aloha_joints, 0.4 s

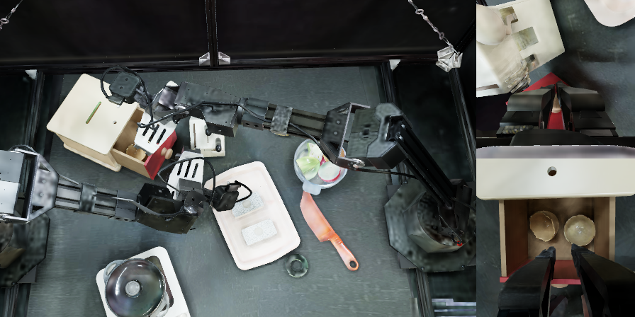R joints -19 40 -35 1 55 9, 198 143 116, 15 47 -87, 90 -44 -8, 14. L joints -1 25 14 54 71 -15, 156 81 58, 76 8 -64, -63 31 -71, 0. Camera -215 -23 1007, 36 -2 -93, -4 -100 1
[-0.025, 0.436, 0.239, 0.938, 1.231, -0.260, 0.00, -0.331, 0.692, -0.606, 0.009, 0.953, 0.154, 0.22]

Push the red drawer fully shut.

[-0.015, 0.414, 0.281, 0.949, 1.213, -0.272, 0.00, -0.362, 0.574, -0.611, 0.033, 1.066, 0.118, 0.44]
